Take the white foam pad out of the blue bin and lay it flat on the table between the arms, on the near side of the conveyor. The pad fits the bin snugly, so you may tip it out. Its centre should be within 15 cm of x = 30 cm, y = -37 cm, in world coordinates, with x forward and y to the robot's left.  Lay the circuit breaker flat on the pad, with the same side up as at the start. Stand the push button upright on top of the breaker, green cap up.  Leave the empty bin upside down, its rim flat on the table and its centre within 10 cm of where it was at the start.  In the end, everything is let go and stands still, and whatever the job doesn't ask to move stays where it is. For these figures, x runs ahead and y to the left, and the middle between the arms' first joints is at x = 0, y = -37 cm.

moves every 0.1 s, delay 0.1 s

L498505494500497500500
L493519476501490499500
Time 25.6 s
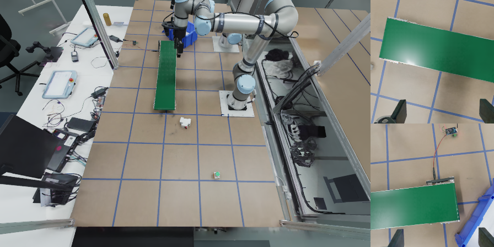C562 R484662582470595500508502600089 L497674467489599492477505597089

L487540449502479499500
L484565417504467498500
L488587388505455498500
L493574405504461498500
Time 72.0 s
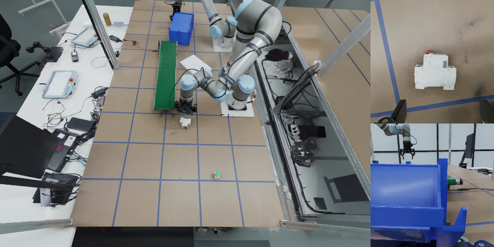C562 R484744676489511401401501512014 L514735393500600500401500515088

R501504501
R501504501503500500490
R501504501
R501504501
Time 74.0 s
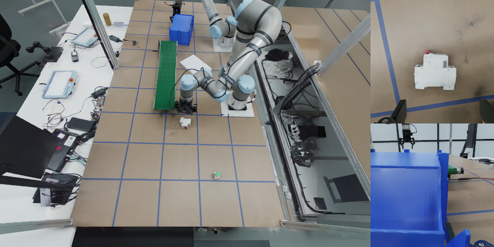C562 R484748677489518402401501511014 L514735393500600500401500515088

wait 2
R500500500500500500530
R500500500500500500530
R500501500500500500530
R500501501500500500530
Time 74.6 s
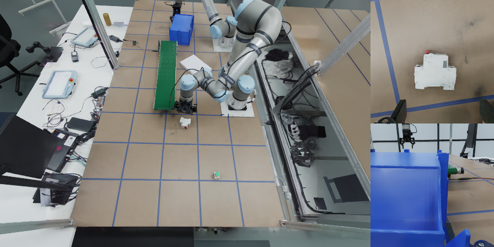C562 R484748677489518402401501511025 L514735393500600500401500515088

R500502501500500500519
R500503501
R501504506
R501505511502500499500
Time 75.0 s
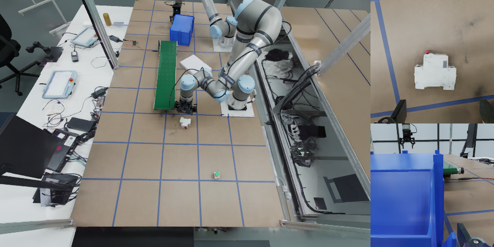C562 R484748677489519402401501511044 L514735393500600500401500515088

R502506516504500499500
R503505519505500499500
R503504521508500499500
R503503522510500498500
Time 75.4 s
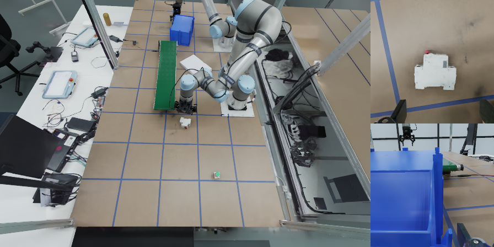C562 R485749681489522403401501511044 L514735393500600500401500515088

R503502523511500498500
R503500523513500498500
R503500523513500498500
R503499523514500498500
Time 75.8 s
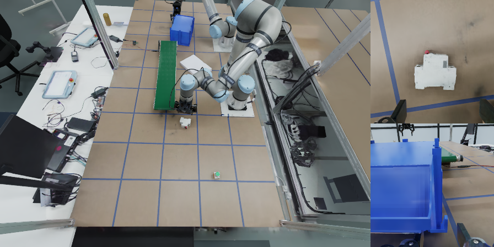C562 R486749686490530405401502511044 L514735393500600500401500515088

R504499522514500498500
R504499522514500498500
R504499522514500498500
R503499522513500498500
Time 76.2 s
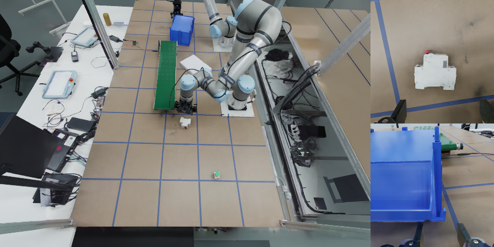C562 R486749691491540409401502511044 L514735393500600500401500515088

R502500517510500498500
R502498516510500498500
R502497515509500498500
R502496513509500499500
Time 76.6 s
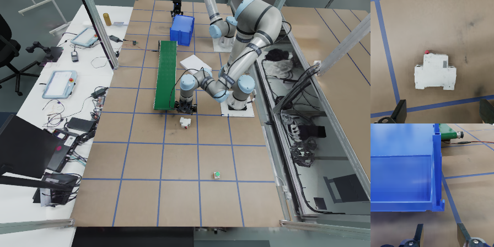C562 R487749696491549413401503511044 L514735393500600500401500515088

R502492513509500499500
R502489512509500499500
R502486511510500499500
R502484511510500498500
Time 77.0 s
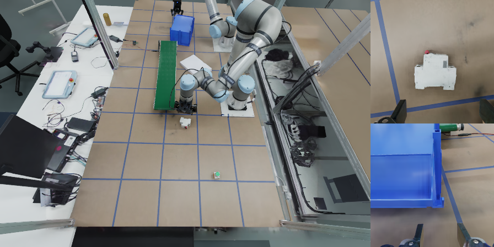C562 R488747699492556418401503511044 L514735393500600500401500515088

R502482511510500498500
R501481510510500498500
R501486507508500499500
R500490505505500499500
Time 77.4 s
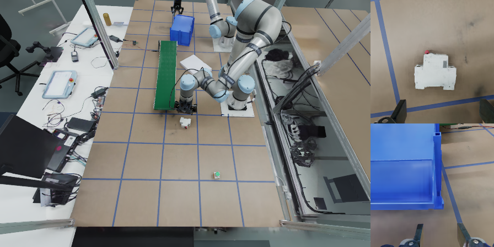C562 R488743702493563423401503512044 L514735393500600500401500515088

R500494503503500500500
R500497501
hold
hold
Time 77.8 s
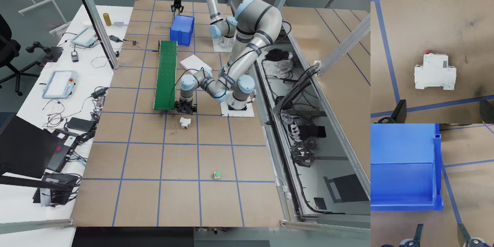C562 R488741703493565424401503512044 L514735393500600500401500515088

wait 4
L500506498
L501511496500501500500
L501516495
L502519494
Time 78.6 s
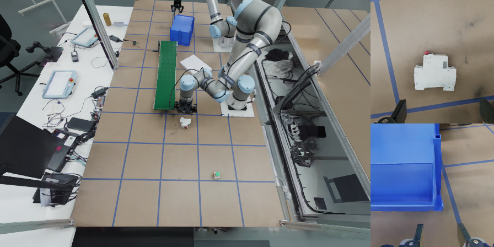C562 R488741702493565424401503512044 L514735392500600500401500516088

L502521493500502500500
L502521493
L502522493
L502522493501502500500
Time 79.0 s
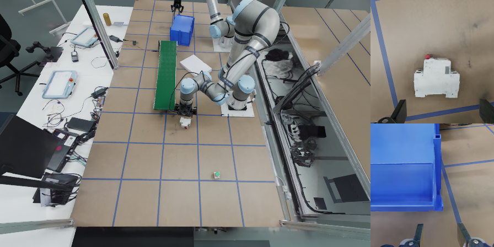C562 R488741702493565424401503512044 L514740391500600500401500517088

L502522493
L501522494
L501522494
L501523495500502500500
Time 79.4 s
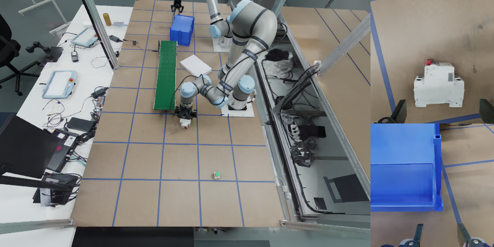C562 R488741702493565424401503512044 L514746389500600500402500518088

L501523496
L501523497
L501523498
L501523498
